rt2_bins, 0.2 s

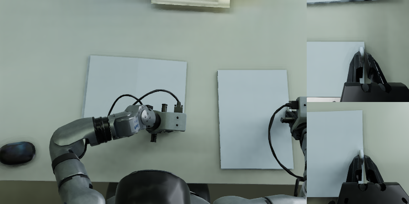R 260 -389 22, 57 2 -82, 2 -100 -1, 9. L 215 -43 17, -5 -55 -83, -100 6 1, 9. Camera 109 11 992, 18 0 -98, 2 -100 0

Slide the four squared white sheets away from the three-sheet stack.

0 128 128 128 128 128 128 255 128 128 129 127 128 128 255
